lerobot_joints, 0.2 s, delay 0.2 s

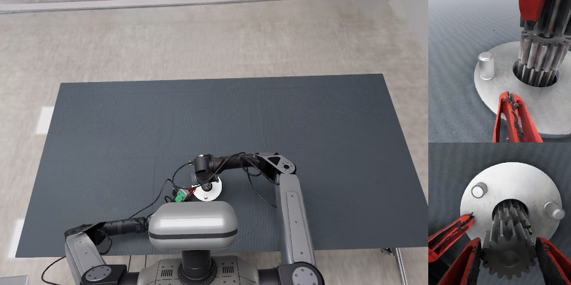R joints 22 169 -75 -23 -92 85, 374 -2 85, 5 2 -100, 17 -98 -1, 42. L joints 17 141 -65 135 36 -85, 359 51 15, 66 -68 -31, -72 -69 -2, 0. Camera 74 -44 1205, 40 0 -92, -3 -100 -1
{"right_j1.pos": 22.3, "right_j2.pos": 169.4, "right_j3.pos": -75.2, "right_j4.pos": -22.9, "right_j5.pos": -91.7, "right_j6.pos": 85.5, "right_grip.pos": 43, "left_j1.pos": 16.6, "left_j2.pos": 140.9, "left_j3.pos": -64.7, "left_j4.pos": 134.9, "left_j5.pos": 35.7, "left_j6.pos": -84.6, "left_grip.pos": 0}

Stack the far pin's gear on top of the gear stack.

{"right_j1.pos": 21.2, "right_j2.pos": 168.6, "right_j3.pos": -75.1, "right_j4.pos": -24.0, "right_j5.pos": -91.5, "right_j6.pos": 84.8, "right_grip.pos": 25, "left_j1.pos": 16.2, "left_j2.pos": 139.5, "left_j3.pos": -62.1, "left_j4.pos": 130.5, "left_j5.pos": 36.9, "left_j6.pos": -81.9, "left_grip.pos": 0}
